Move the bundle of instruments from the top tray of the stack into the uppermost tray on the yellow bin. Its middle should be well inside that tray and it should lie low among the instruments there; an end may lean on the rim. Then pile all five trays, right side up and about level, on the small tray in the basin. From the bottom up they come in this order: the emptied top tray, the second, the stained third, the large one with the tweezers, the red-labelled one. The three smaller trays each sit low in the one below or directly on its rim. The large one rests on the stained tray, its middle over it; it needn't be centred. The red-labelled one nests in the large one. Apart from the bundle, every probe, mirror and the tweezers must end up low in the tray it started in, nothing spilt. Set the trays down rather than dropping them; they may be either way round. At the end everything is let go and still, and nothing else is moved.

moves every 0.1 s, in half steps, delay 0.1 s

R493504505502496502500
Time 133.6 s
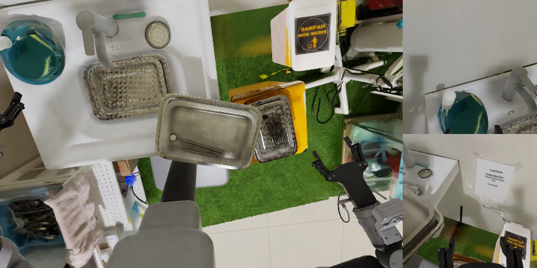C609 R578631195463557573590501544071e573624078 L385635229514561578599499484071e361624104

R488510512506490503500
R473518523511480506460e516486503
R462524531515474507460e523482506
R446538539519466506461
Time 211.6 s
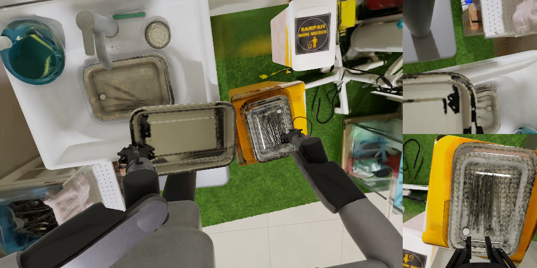C609 R585725170503600491407499463021e601592138 L454648189466594499406466500014e416537166

L495498503
L495498503
L494498501
L494498501
L495498503
L495498503
L495498503
L495498503
L495498503
R486500497503496505500 L498506502
R472502495505494507500 L500512502501500496490
R444504485507490516480 L506526501500500490490
R424506480510486522480 L513536498499500484490
R398508469511480530490 L515544495499500482490
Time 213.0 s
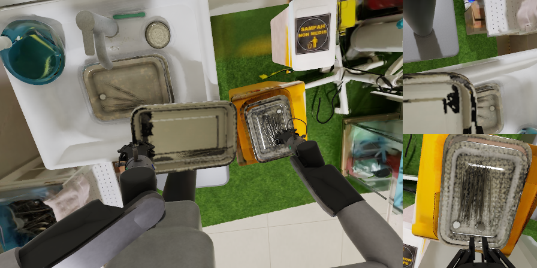C609 R577726170495600497410494458006e601591137 L454651190470595500405470500014e415538167

R380508465514476535500 L513546494499500482490
R371504462513478539500 L513544494497500481490
R369498459511478541500 L513542494497498481490e457544523
R371486462511482541500 L514536492499498484490e457546523
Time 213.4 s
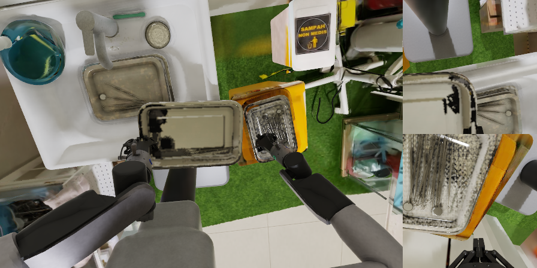C609 R553726166470595506421478443000e601592137 L457660190482598501402482500014e410542170

R371476462509484540500 L514532490497498485490
R373466462507488540500 L514522492498500489490
R374458464505490540500e498524502 L509514496497500493490
R376452465504492542500e496526499 L507508495e480522508
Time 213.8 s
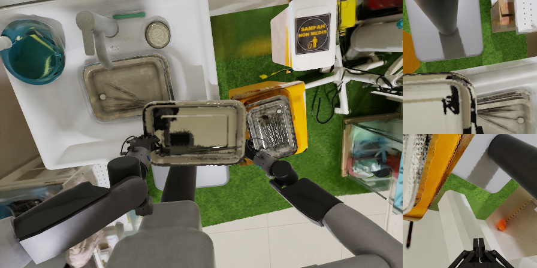C609 R527720160443582508436462433000e600595140 L459665190490599501401490499014e404549173

R378448465504494542500 L505506495e480524508
R386442467502496541500 L505506495499500496514
R390432478504500542500 L505504495498500498513
R399422485504504542500 L505502495498500498511
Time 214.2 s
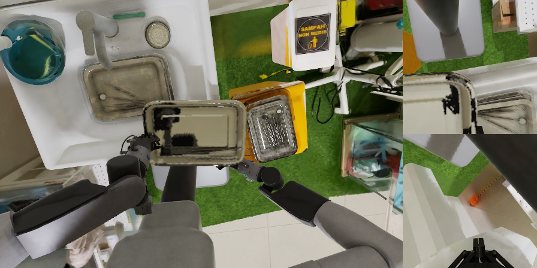C609 R504709155422561510451449430000e599600141 L459666190491600500400491500020e402551174

R405416488502506543500 L505500497
R412414492501508541500 L504500491
R418412495501510539500e492532499 L505500485498500502500
R427414499501512537500e493532493 L504500470495500505500
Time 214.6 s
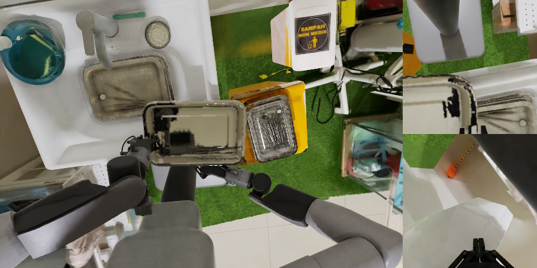C609 R486691154408536516464438430000e597605143 L459666189491600499400491500026e402551174

R439418499499514536500 L505500460495500507500
R451422503500514533500 L506500456493500507500
R458426506503512529500 L506500456493500507500
R468438508502512523500 L504500466495500505500
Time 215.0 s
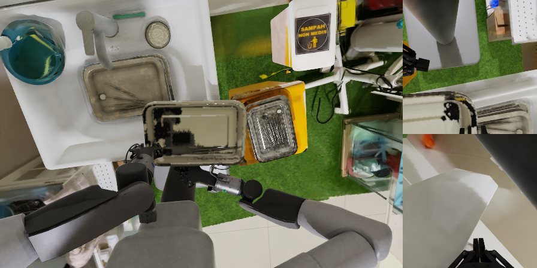C609 R475675156404513526473432432000e596610143 L459666181485599495401485499026e405551175

R474448507501510518500 L505500474
R483462505499508514500 L505500487
R487474504500506510500 L503500493
R494488501 L505500497
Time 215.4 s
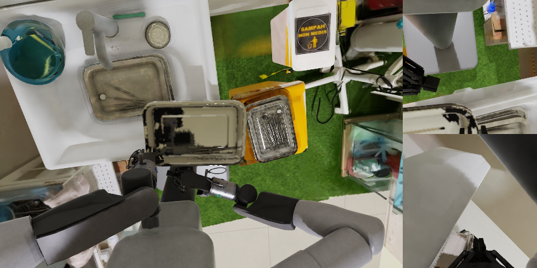C609 R471666157405501532476429433000e595613143 L459666178483598493401483500026e406551175

R496494499 L504500499
L504500499
L504500499
L504500499
L504500499
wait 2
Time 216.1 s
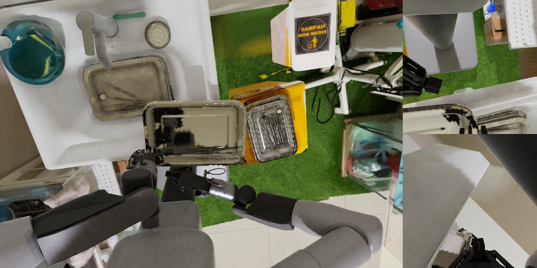C609 R470665157406500533477429433000e594614143 L459666177484598493401483500026e407551175

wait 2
R500500508
R499500516 L498500500
R500502524 L498502500
R499502526 L496502501
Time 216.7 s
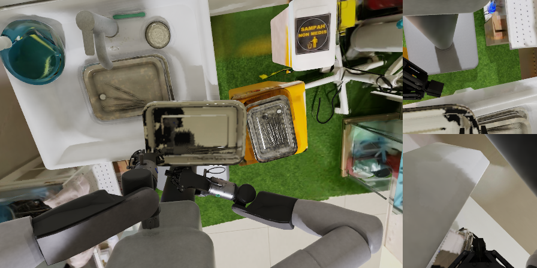C609 R470664159406500533477429434000e594614144 L459666177484598493401484500026e407551175

R500504522 L496502501
R501502518 L496502501
R502502513
R502502511
